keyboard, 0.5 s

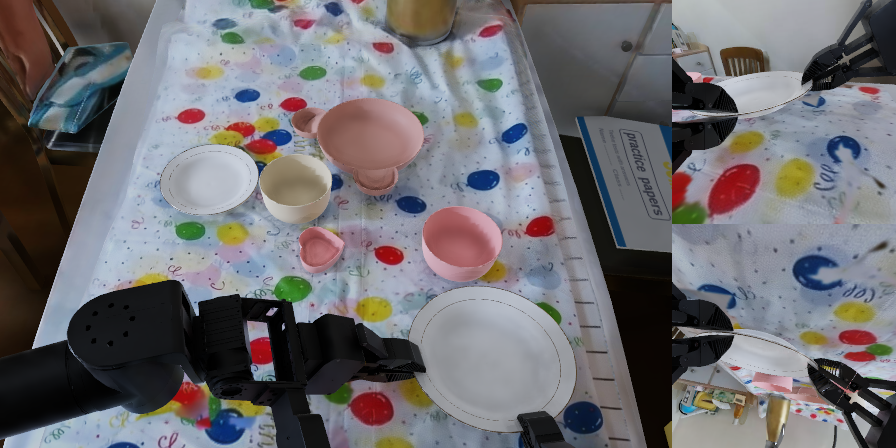R 219 652 253, -3 51 86, -16 -85 50, 4. L 93 655 330, 85 50 18, -49 87 -9, 3. Camera 699, 0 77 64, 100 0 0

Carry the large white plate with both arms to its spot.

R> d1 f8 x4 L> d1 f8 x3
